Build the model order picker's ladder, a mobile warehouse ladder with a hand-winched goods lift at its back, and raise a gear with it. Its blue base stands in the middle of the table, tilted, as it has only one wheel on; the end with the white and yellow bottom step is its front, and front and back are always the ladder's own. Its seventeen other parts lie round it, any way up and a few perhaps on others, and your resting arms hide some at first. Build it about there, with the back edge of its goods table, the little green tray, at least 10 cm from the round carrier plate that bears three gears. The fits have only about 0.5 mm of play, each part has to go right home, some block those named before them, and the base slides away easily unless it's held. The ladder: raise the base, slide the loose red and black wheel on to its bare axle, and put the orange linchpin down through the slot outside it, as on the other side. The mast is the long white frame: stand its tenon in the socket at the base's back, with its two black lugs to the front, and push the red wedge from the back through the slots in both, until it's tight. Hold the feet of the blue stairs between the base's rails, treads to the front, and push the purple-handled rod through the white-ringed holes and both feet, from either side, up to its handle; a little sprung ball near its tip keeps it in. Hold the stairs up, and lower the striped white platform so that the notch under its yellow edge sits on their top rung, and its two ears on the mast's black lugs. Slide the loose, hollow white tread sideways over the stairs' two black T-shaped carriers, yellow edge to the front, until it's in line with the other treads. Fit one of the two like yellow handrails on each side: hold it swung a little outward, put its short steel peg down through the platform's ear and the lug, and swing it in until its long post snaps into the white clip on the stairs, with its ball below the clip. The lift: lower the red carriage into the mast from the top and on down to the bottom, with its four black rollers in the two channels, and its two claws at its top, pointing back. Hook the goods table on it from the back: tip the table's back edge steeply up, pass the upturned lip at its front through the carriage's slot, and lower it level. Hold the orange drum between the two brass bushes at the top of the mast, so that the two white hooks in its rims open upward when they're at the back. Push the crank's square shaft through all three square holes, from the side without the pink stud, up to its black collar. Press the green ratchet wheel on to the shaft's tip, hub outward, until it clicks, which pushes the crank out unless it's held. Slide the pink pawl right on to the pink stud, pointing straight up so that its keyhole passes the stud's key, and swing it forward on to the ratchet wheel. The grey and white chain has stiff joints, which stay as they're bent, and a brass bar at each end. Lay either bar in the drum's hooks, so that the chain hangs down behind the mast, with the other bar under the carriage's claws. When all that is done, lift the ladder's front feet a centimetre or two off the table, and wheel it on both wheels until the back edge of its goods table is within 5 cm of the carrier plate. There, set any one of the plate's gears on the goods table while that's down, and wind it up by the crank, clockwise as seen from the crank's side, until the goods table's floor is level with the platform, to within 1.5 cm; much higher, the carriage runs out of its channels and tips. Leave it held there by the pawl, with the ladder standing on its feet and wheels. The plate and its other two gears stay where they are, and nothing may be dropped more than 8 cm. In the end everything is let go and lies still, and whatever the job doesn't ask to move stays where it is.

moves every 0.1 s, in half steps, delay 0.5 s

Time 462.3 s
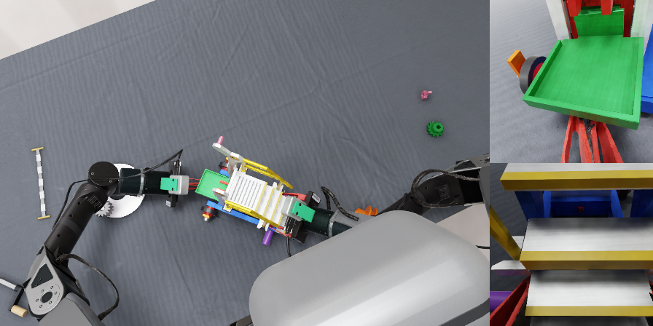C576 R516721279422555530537500593071 L474725295590543503494520402000

R499500502 L515504491
L515504491
L514504493
L512504492
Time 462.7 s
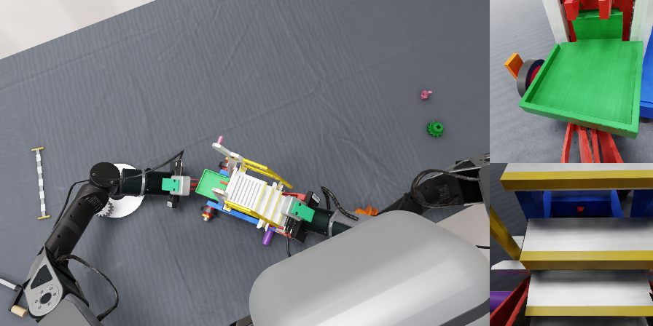C576 R515721280422555530537500593071 L474725294590543503494520402000

L512504492
L512504492
L512504492
L511504494
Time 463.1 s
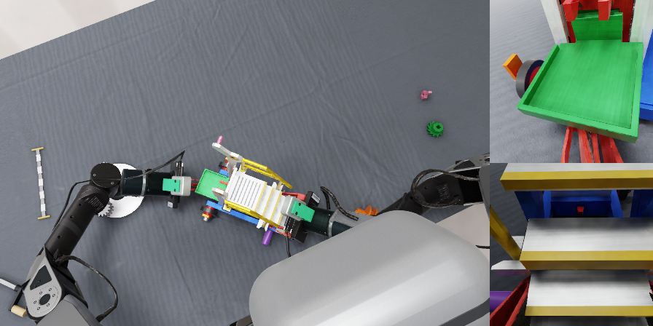C576 R515721280422555530537500593071 L475725294590544503494520402000

L511504494
L511502494
L509502495
L509502495
L508502497
L508500497
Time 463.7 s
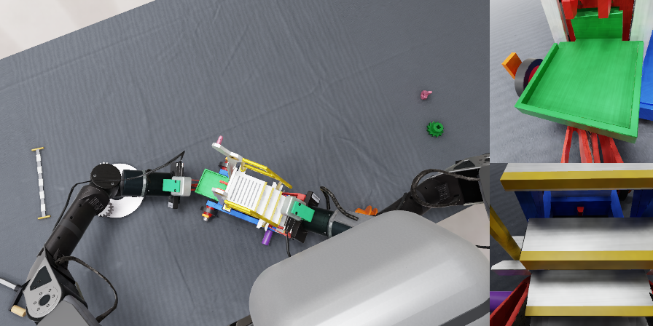C576 R515721280422555530537500593071 L475726294590544504495519402000

L508500497
L507500499
L507500499
L507500499
L507498499
L507500499
L505500498
L507500499
L507500499
R498500499 L507498499
R498498499 L509498500
L499496506
R501498498 L491496511501504498500
L489496515
L488488517
L485480518
L485478518
L485474518
L486472516
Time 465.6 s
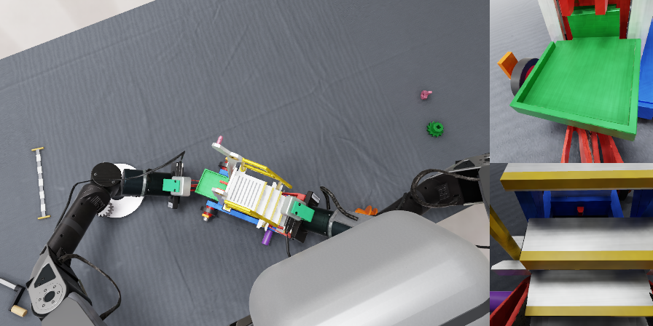C576 R515721280422555530537500593071 L475726294591542500492518402000

L486470516
L486470516
L485476518
L483484518
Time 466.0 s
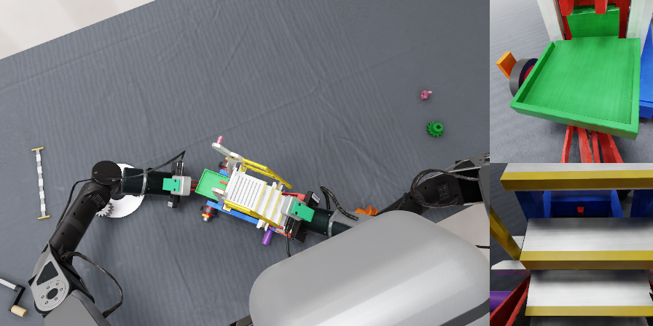C576 R515721280422555530537500593071 L475726294590543500492518402000

L473492521504496502500
L468496521503494503500
L468496523503494503500
L464498521505494504500
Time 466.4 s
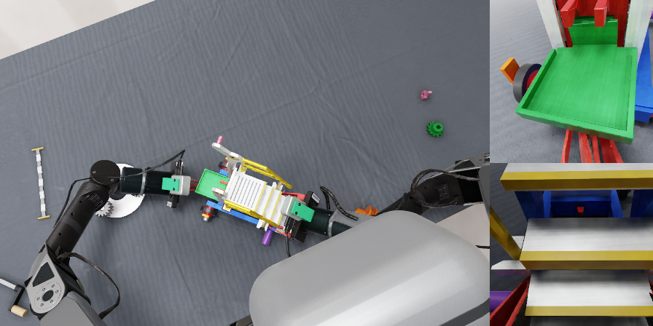C576 R515721280423555530537500593071 L475723294591542499491518402000

L462498520504492506500
L459496518504492506500
L457496518502492505500
L459496518502492505500
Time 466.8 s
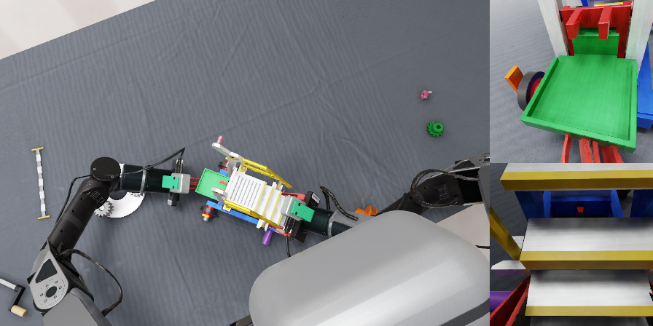C576 R515721280423555530537500593071 L475723295592540498490518402000

L461496517504492506500
L461496517504492506500
L459496517504492506500
L459496517503492508500
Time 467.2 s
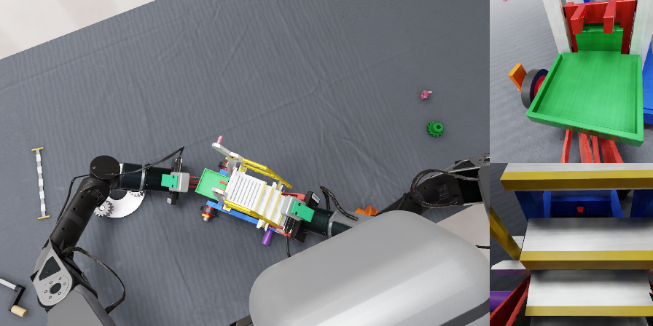C576 R515721280423555530537500593071 L475723295592540498490518402000

L459494517502492505500
L459494518502492505500
L459494518504492506500
L459494517504494506500
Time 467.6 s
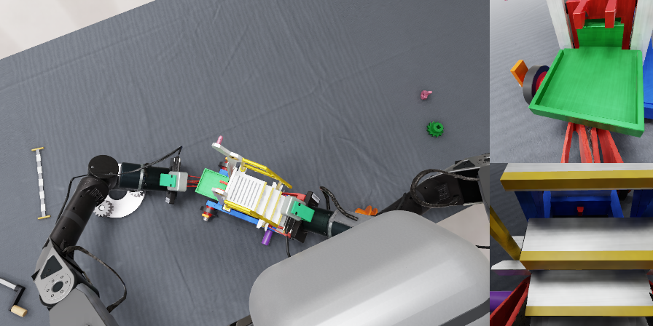C576 R515721280423555530537500593071 L474724296592540498490519402000

L459494518504494506500
L460494521504492506500
L461492517504492506500
L462492516503492508500
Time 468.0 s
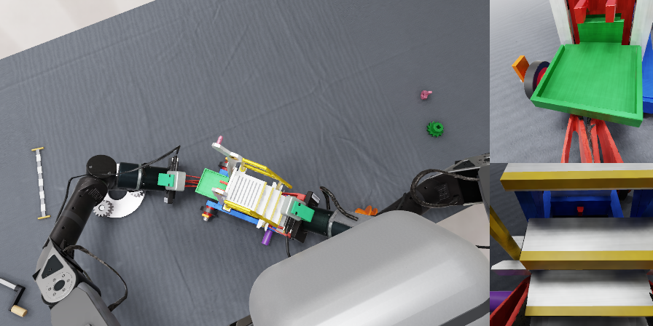C576 R515721280423555530537500593071 L473724296592540498490518402000

L462492516503492508500
L462492516504492506500
L462494516504492506500
L467494514502494505500
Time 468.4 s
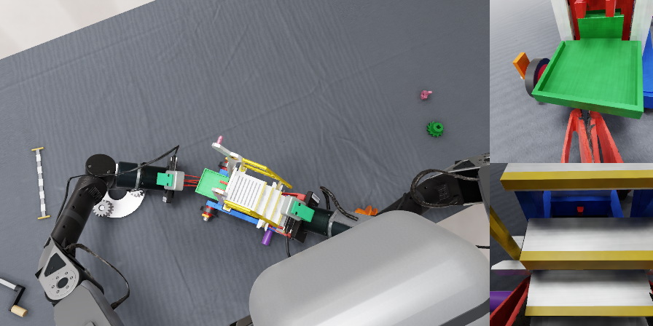C576 R515721280423555530537500593071 L472724296592539498490518402000

L481496509
L491496505
hold
hold
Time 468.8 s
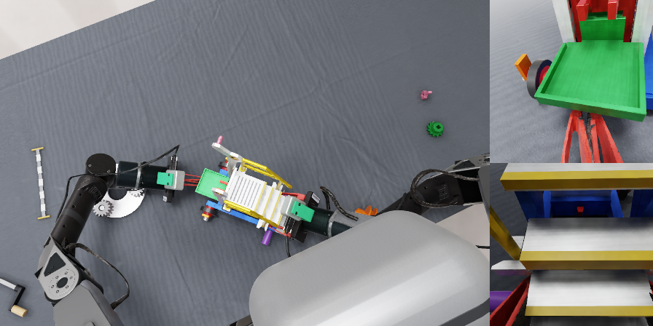C576 R515721280423555530537500593071 L471724297592540499491519402000

hold
hold
R500500500499500502519 L489498499495498502500
R500500500499500502519 L476498500491498505500
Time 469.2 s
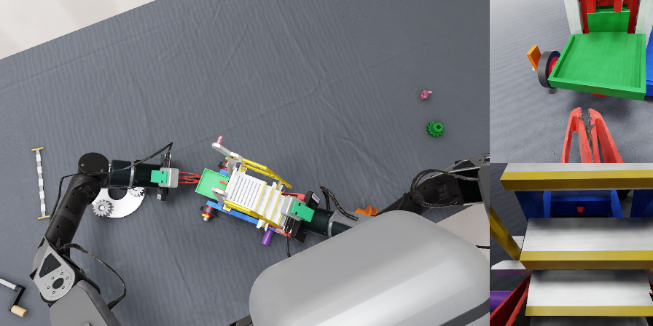C576 R515721280423555530537500593071 L468723298591542501492519402000

R500500500500500500516 L467496500489498506500
L477496503491498505500
L481496498489498506500
L483496490483498508500
L475494488482496510500
